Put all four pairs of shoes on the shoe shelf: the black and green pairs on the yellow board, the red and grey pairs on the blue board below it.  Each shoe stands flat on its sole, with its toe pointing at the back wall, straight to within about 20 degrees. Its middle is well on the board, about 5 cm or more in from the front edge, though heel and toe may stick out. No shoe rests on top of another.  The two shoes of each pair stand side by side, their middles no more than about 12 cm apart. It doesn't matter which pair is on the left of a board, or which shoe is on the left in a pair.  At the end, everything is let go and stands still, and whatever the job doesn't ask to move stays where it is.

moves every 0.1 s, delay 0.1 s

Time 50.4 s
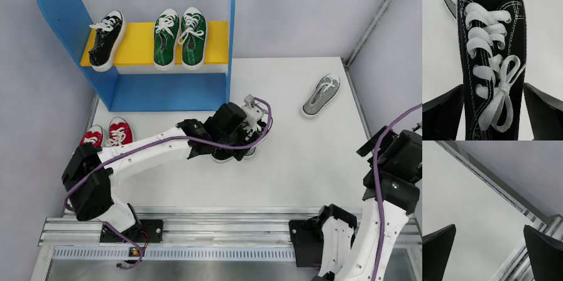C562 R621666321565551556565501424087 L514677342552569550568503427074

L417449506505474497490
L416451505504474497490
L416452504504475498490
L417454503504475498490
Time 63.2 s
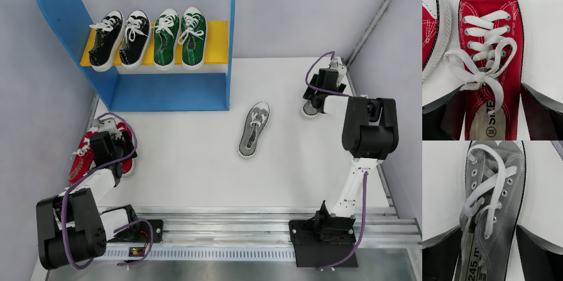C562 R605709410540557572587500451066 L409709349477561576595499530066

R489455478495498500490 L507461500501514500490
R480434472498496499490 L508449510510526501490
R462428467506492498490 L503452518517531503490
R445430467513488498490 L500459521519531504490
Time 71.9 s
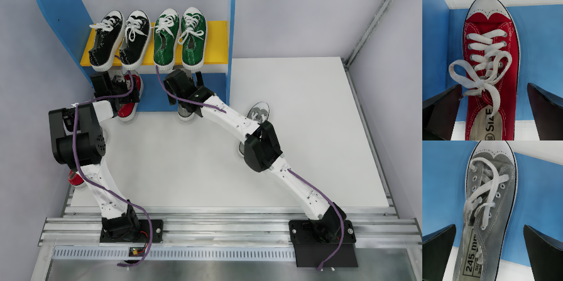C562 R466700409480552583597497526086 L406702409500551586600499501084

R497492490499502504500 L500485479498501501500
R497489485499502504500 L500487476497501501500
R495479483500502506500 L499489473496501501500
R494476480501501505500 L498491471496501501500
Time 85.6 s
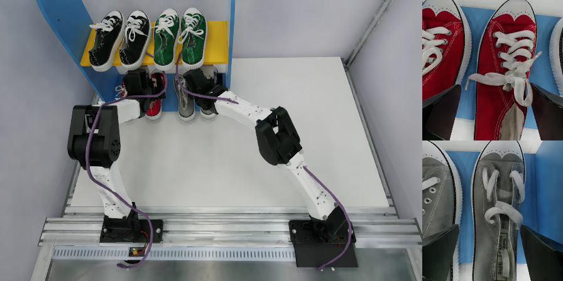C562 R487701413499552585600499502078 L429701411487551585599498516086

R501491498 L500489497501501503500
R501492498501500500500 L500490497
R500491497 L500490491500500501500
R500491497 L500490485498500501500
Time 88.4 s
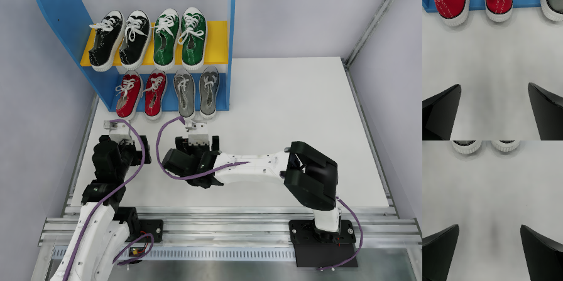C562 R484693343496549587600501503078 L429688342499543590600501501086

R514488499504503497500 L501510497
R509491500503503498500 L501505498
R505496500502502498500
R503501500 L501498501
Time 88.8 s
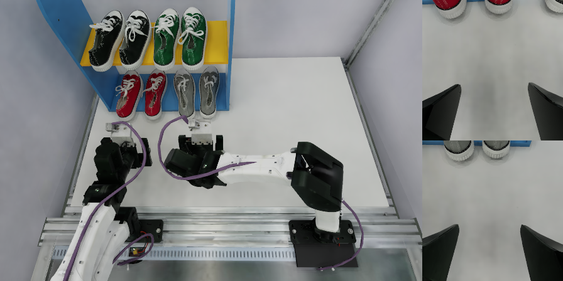C562 R487690343500545589600500500078 L429691341499546589600501501086

R500503500
R498502500
R497502500
R497502500
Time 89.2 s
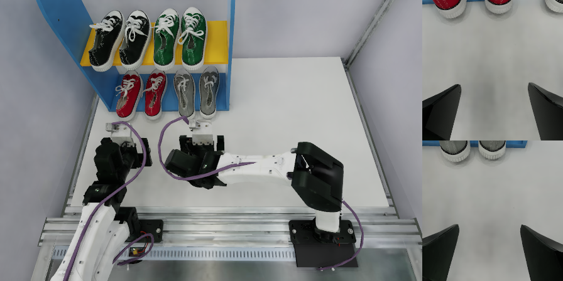C562 R488690343501545589600499500078 L429691341499546589600500501086

R497502500
R497502500
R497502500
R497502500
R497502500
R498502500
R498502500
R498502500
R498501501
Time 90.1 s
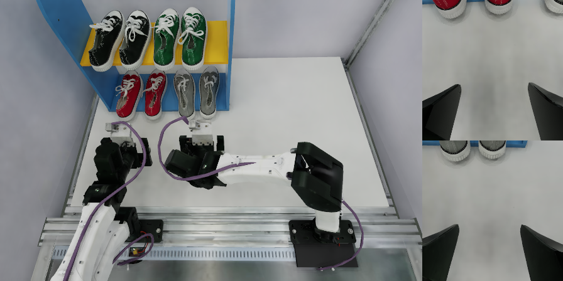C562 R488690343501545589600498500078 L429691341499545589600500501086

R498500501
hold
hold
hold
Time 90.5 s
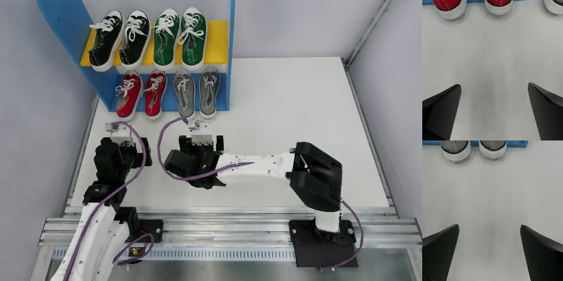C562 R487690343501545589600498500078 L429691341499545589600500501086

hold
hold
hold
hold
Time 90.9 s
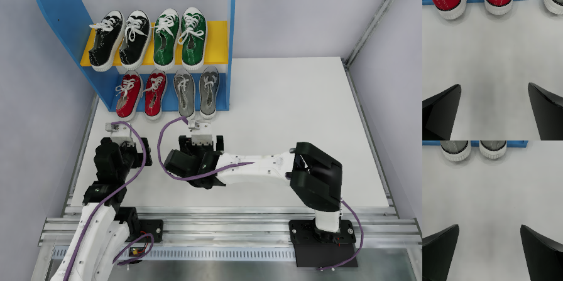C562 R487690343501545589600498500078 L429691341499545589600500501086

done
